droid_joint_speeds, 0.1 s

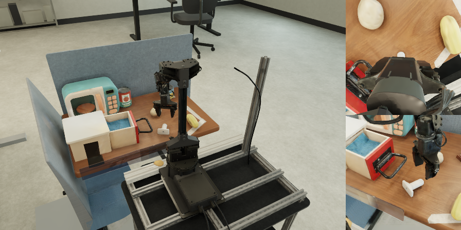R joints -9 4 31 -3 53 26, 262 -50 69, -2 0 -100, -55 -84 1, 45. Camera -517 258 652, 75 -33 -57, -40 -92 0

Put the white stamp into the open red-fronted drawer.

[0.02, -0.05, 0.07, 0.07, 0.00, -0.11, 0.01]
